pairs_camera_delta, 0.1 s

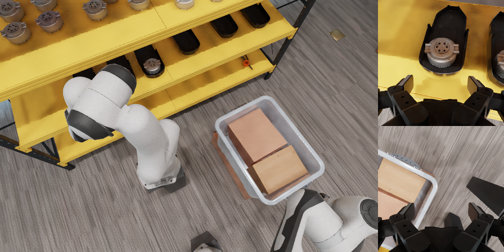R 438 325 825, 0 36 93, -56 77 -30, 85. L -513 -151 1151, -40 -22 89, 80 -55 23, 85. Camera 1167, 0 -37 -93

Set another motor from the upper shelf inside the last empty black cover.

R: position x=+0 y=+0 z=+0 rotation rx=+0.0 ry=+0.0 rz=+0.0 | L: position x=+5 y=+4 z=-4 rotation rx=+0.2 ry=+0.1 rz=+0.1 grip=-1
